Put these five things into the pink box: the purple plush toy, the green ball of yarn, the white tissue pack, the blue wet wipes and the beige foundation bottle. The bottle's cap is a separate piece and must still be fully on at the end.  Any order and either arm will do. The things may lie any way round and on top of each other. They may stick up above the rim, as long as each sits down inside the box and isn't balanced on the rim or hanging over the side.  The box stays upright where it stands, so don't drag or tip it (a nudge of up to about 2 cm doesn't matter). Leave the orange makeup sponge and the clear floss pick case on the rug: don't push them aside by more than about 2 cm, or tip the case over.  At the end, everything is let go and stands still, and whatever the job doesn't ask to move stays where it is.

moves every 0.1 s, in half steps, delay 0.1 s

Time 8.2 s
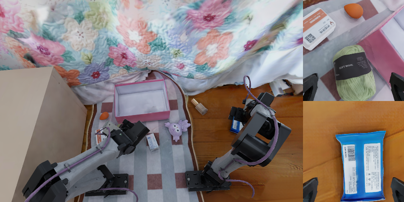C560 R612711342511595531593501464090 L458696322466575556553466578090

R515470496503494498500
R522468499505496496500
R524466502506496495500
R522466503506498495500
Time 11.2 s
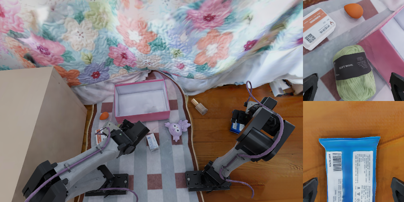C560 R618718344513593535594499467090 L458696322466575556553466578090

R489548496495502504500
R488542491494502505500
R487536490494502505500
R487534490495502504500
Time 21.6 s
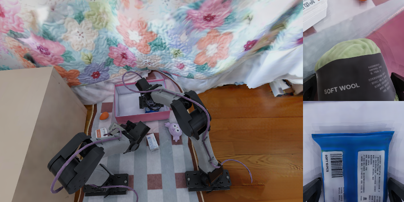C560 R495719372498594534600500507080 L459716328464575555551467579090

hold
R499500498500500500514 L500500500502500499460
R500500500500500500510 L501500502502500499460
R500500500500500500509 L499502498500500500460
L500500500498500501460
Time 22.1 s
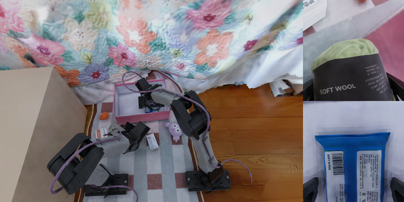C560 R495719372498594534600500507088 L459715329464575555551466579073

L500500500498500501460
L500500500498500501460
R495470496
R488442491
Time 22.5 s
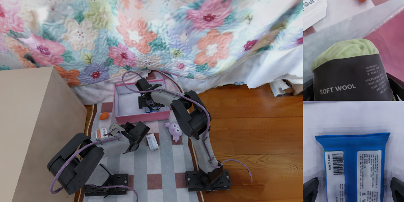C560 R495719372498594534600500507088 L459715329464575555551466579073

R488438494
R487424492
R490424483
R494422475496498495500
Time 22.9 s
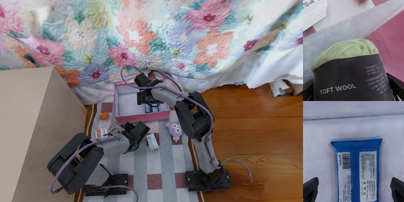C560 R493707373496593536600502507088 L459715329464575555551466579073

R498440477495500494500
R520422473495500494500 L509468496
R542406469495500494500 L516438488
R568418467498490494500 L521412485503502498490
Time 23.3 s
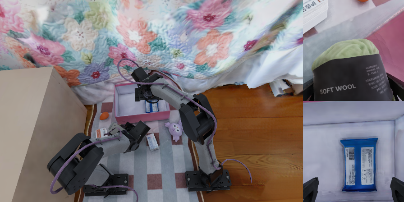C560 R493695370496593535600502507088 L459713328463576554551468580073

R581434472499482496500 L520402480503504498490
R595464477499476496500 L510410473500504503490
R573500481494478492500 L500438473498502507490
R563522481495470494500 L501440482496508508490
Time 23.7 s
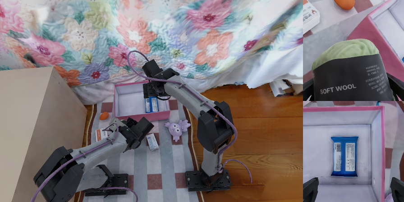C560 R508682367495592539599501512088 L464698327468576557553464577072

R561526485498464497500 L504432492498514507490
R572524484500460500500 L515414504501520504490
R556510498504466502500 L516426505502520503490
R551506502506464505500 L519444523500524503490
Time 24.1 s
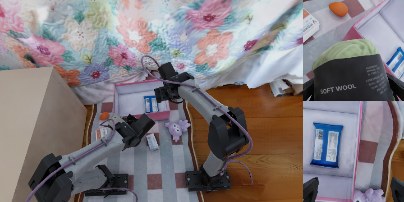C560 R522684364493592537597499523088 L466686328471575559558464574072

R549510499506460505500 L521458539498528504490
R563518491504456505500 L531456559500532503490
R551514495504462505500 L532462556503528500490
R542512496506462505500 L537476567503532498490
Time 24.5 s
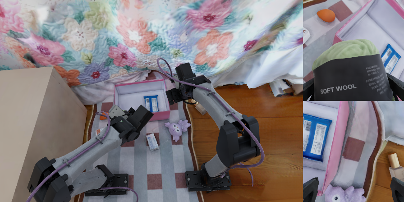C560 R534685363487591539594499535088 L468681334476576560567468567072

R536512495505462506500 L538486579503536498490
R543516491505462506500 L539488596505538496490
R536512495502470506500 L542482583508534494490
R518512494502474506500 L549478586511536492490
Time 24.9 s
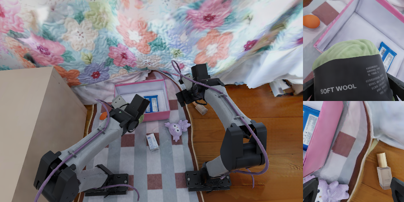C560 R543685363482590539589498546088 L470682344482579559575472560072

R504512495501476504500 L552476591511538492490
R502514493499478506500 L552478603511540492490
R500514493499484506500 L546478588512534493490
R514518492498486507500 L552486583514536492490
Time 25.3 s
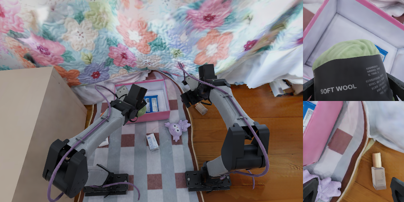C560 R546685363479590539585497552088 L474683356492580560583472548072

R523520491498486507500 L559496583514538492490
R531522492498486507500 L564506592513540490490
R518520491498486507500 L553498575514530492490
R523526491498486507500 L555498564516528491490
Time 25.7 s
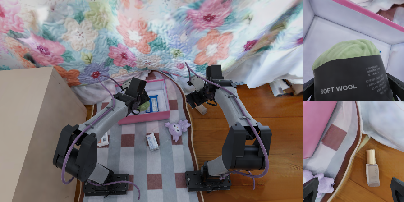C560 R552686362478589539584497554088 L479688365502581558589472536072

R531534492498488507500 L556500558517528490490
R545546494496490505500 L560514560517530490490
R546554498496490505500 L559526559516530491490
R538566504498488507500 L559528556516528491490
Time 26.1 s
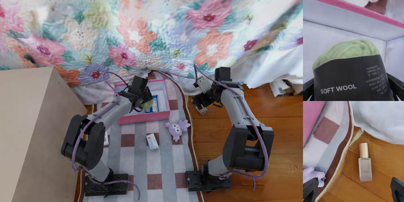C560 R560688362478589540584496554088 L485694370510581557593471524072

R532578506496488508500 L559526556517528490490
R522584509496490508500 L559522553517526490490
R511578514496490508500 L555514551519524488490
R502566513499490508500 L549502546519520488490
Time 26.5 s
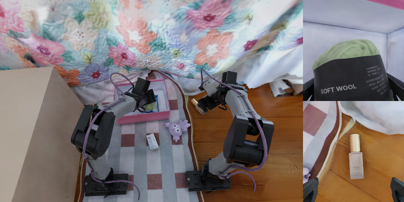C560 R567698362478590538583497555088 L490704373517582555595471514072

R497550510499492508500 L545496541519516488490
R494540505499492508500 L541492539517514490490
R491534502497494510500 L539492536517512490490
R490536500496494508500 L537492533516510491490
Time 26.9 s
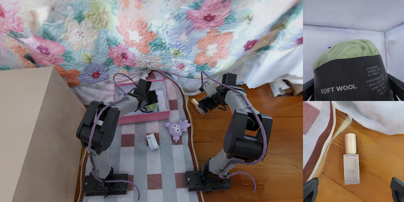C560 R568701365478589540583496556088 L493708376521581555595470508071

R489536496494494509500 L534492529516510491490
R490538493494494509500 L533492528514508492490
R490536493493494510500 L530488527514508492490
R490536493493494510500 L530486527514508492490
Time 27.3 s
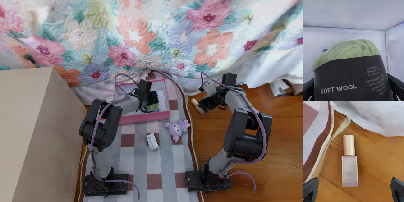C560 R568702365478589540582495556088 L494710377522581554595470506071

R488532494493496510500 L530486527513506490490
R488530494494496509500 L528486524513506490490
R487528492494496509500 L525486521513506490490
R487528492493496510500 L523486518511504492490
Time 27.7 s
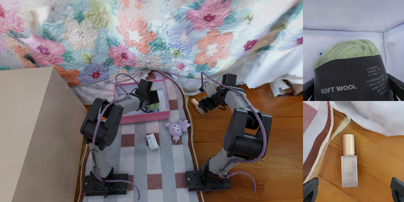C560 R568702365477589540582496557088 L495710378524580555595469505071

R488526491493496508500 L522486516511504492490
R492516493495496506500 L522486516510504493490
R496506495 L520486517510504493490
L518488514511504494490
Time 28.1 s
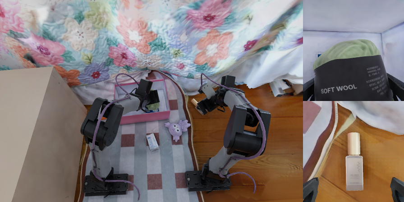C560 R567706364473589537581500558088 L496710379525579556594468504071

L515488514509502496490
L512488509508502497490
L507494502
hold
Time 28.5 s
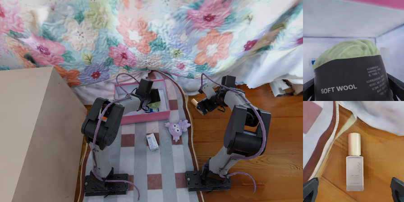C560 R567706364473589537581501559088 L498709380527576559594465502071

hold
hold
hold
hold
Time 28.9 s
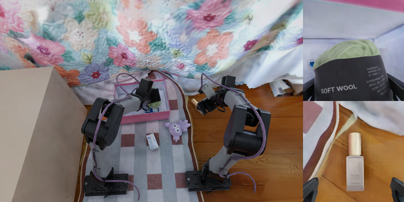C560 R567706364473589537581501559088 L498708381527576559594465501071

hold
hold
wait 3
R501498502502500499473 L499502498498500501520
R501498502502500499473 L499502498498500501520
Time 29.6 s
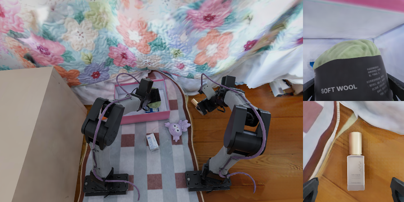C560 R567706364473589536581501559076 L498708381527576559594465501072

R501498502502500499485 L499502498498500501518
hold
hold
hold
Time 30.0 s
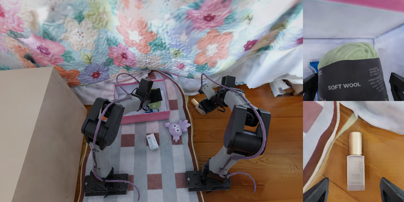C560 R567706364473589536581501559062 L498709380527576559594465501089

L484480485
L469458471497496502500
L467452469
L462432466500494503500
L455430463499490506500
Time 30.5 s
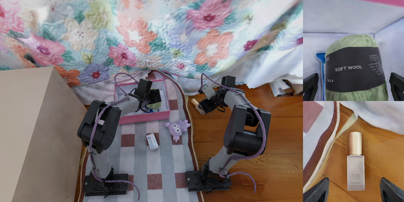C560 R567706364473589536581501559062 L496703377527577558594466501089

L443434453494488509500
L446452461494488509500
R501506502 L442452459492486509500
R501512502 L438456454488484511500
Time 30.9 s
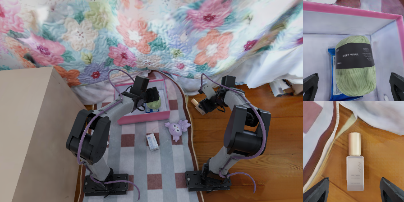C560 R567706364473589537581501559062 L491693372523578558595469504089

R503518500 L433446447488482514500
R502520499 L442448459493482510500
R500528497 L443438460493482510500
R500532497 L441434461493482510500
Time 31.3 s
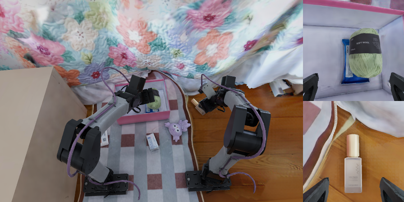C560 R567706365473588539581499559062 L484687364516582555596475510089

R499538496 L436424458493480510500
R499534496 L444434465496482508500
R500532497 L443436460494482509500
R499532498 L439438455493482510500
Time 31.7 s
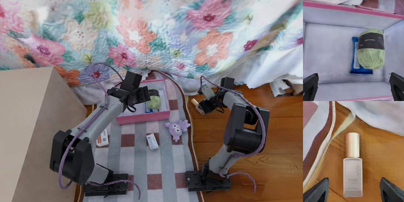C560 R567709365473588538581499559062 L478677359509584554597479516089

R497534500 L434430452493482510500
R498532497 L442436459496484508500
R496532498 L442436456496488505500
R496534498 L441438451498490504500
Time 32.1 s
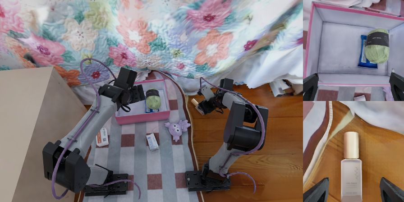C560 R567712366473588538581499559062 L472668354504585552596483521089

R495536496 L437432449497492502500
R496534495 L451438457
R496532495 L455436456
R496532498 L455440453
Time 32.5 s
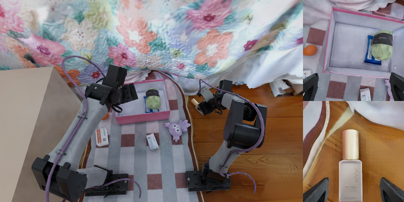C560 R567715366473588539581499559062 L464659349501585552596484524089

R495534496 L453438450
R495534496 L458438454
R492530496 L469446458
R493526498 L474458465
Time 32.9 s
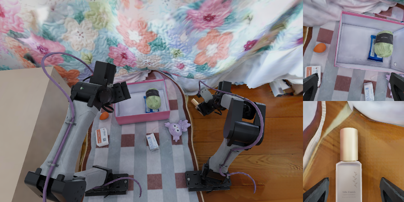C560 R568718367474588539581499559062 L458649344501585552596484524089

R492524496 L479466471
R491524494494502502500 L481470474
R490522493493502500500 L485472476
R491522492493502500500 L486476481
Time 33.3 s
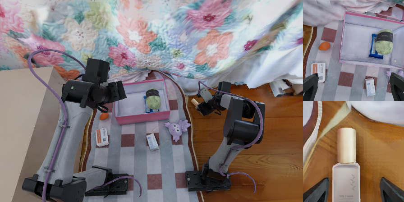C560 R568719368474588539581498558062 L456645342501586551596485524089

R490522490494502502500 L486478481
R491524492494502502500 L485478484
R490524490494502502500 L486476485
R491522492494502502500 L489480486
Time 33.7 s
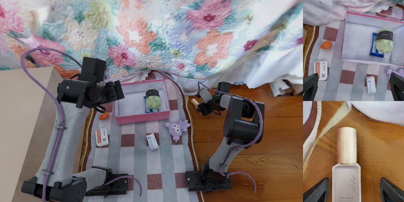C560 R568720368474588539581498558062 L455643340501586550596485524089

R491520492494502502500 L492486489
R491518492492502503500 L493492490
R491518492492502503500 L494492492
R491516492492502503500 L494490495
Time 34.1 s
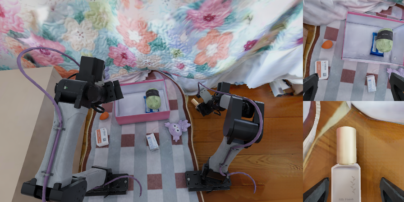C560 R568721367474588539581498558062 L454642339501587550596485523089

R491514492494500502500 L494490495
R494506495 L495490496
R496504495 L498494497
R499504496 L499494496
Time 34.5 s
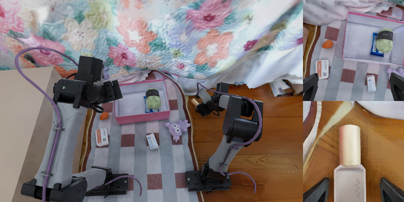C560 R567722367474589538581499558062 L454642339501587550596485524089

R499504496 L499496496
R499502496
hold
hold
